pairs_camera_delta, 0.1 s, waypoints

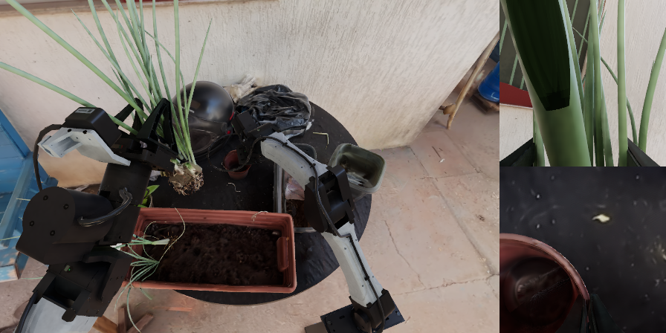R 3 -31 911, -9 17 98, 98 -17 12, 5. L -151 -88 379, 19 -95 23, 93 10 -36, 50. Camera 800, 0 -58 -82

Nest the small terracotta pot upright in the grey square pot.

R: position x=+3 y=-17 z=-27 rotation rx=-0.8 ry=+0.1 rz=-0.1 grip=-5 | L: position x=+0 y=+0 z=+1 rotation rx=+0.3 ry=+0.0 rz=+0.4 grip=-4
